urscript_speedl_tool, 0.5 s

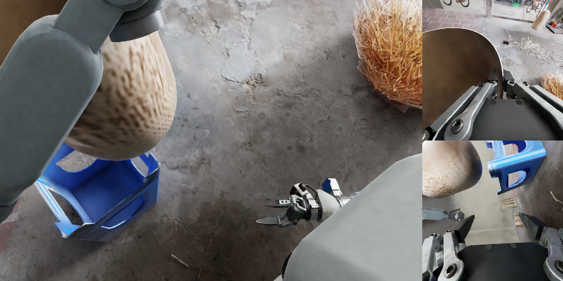R 133 929 247, -99 -14 -9, -12 97 -20, 95. L -136 383 513, -18 57 80, 94 -13 30, 10. Camera 1201, 0 90 45, 100 0 0

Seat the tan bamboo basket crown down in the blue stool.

speedl(in_tool([0.000, 0.000, 0.000, 0.00, 0.00, 0.00]), a=5) # right
rq_move(15) # right
speedl(in_tool([-0.090, -0.100, 0.007, 0.18, -0.06, 0.13]), a=5) # left
rq_move(255) # left
